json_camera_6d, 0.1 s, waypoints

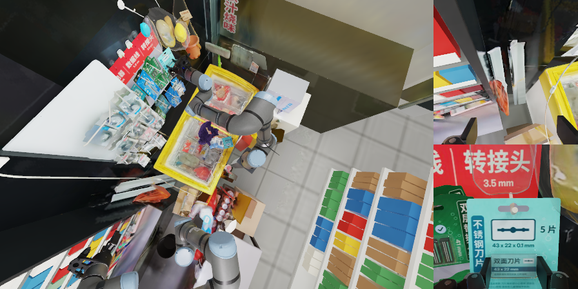R -294 -514 904, -77 -54 33, 61 -78 14, 54. L -531 474 715, -34 -15 93, 63 -77 10, 87. Camera 1378, 0 -17 -99
{"right": {"position": [-0.294, -0.514, 0.904], "rotation": [-0.187, -0.308, -0.933, 0.611, -0.780, 0.135], "gripper": 0.054}, "left": {"position": [-0.531, 0.474, 0.715], "rotation": [-0.700, -0.615, -0.363, 0.625, -0.774, 0.104], "gripper": 0.087}}

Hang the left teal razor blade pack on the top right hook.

{"right": {"position": [-0.296, -0.515, 0.905], "rotation": [-0.189, -0.304, -0.934, 0.612, -0.780, 0.130], "gripper": 0.014}, "left": {"position": [-0.531, 0.474, 0.715], "rotation": [-0.700, -0.615, -0.363, 0.625, -0.774, 0.104], "gripper": 0.087}}
